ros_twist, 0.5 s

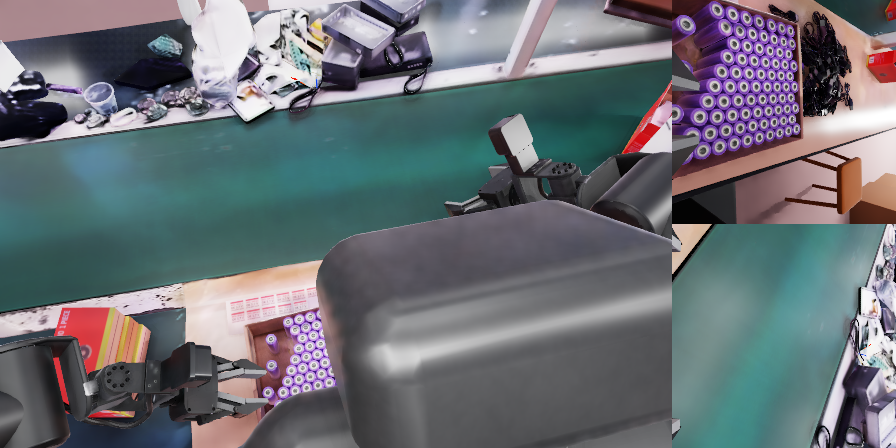R 433 -227 153, 61 36 -71, 51 -86 -1, 107. L 172 173 110, -4 -79 -62, -100 4 1, 35. Camera 16 78 852, 48 -9 -87, -18 -98 0

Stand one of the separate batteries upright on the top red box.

right_twist: {linear: {x: 0.000, y: 0.000, z: 0.000}, angular: {x: 0.00, y: 0.00, z: 0.00}}
right_gripper: {position: 0.107}
left_twist: {linear: {x: -0.003, y: -0.014, z: -0.024}, angular: {x: 0.00, y: -0.01, z: 0.00}}
left_gripper: {position: 0.027}
